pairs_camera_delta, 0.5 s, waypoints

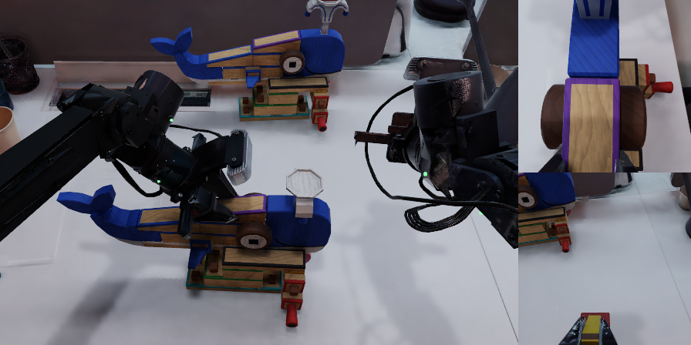R 207 -56 608, 9 -29 95, 99 10 -7, 9. L -39 50 647, 68 49 55, -4 77 -64, 31. Camera 707, 1 -64 -77

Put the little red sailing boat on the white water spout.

R: position x=-98 y=+20 z=-45 rotation rx=+1.5 ry=-1.5 rz=-1.9 grip=-9 | L: position x=+0 y=+0 z=+0 rotation rx=-0.1 ry=+0.1 rz=-0.1 grip=-13
